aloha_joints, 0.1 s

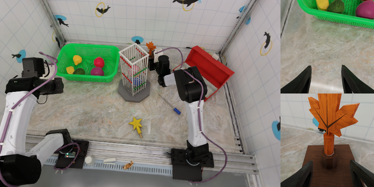R joints 21 134 75 44 0 1, 579 -87 76, 90 34 -25, 35 -94 0, 50. L joints 11 53 54 -58 -1 0, 231 356 199, 55 12 -83, 21 -98 0, 40. Camera -156 -47 829, 52 2 -85, 8 -100 2
[0.195, 0.919, 0.942, -1.006, -0.012, 0.002, 0.42, 0.366, 2.347, 1.318, 0.767, -0.006, 0.015, 0.52]

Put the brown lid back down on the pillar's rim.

[0.195, 0.919, 0.942, -1.006, -0.012, 0.002, 0.42, 0.361, 2.423, 1.438, 0.670, -0.026, 0.003, 0.53]
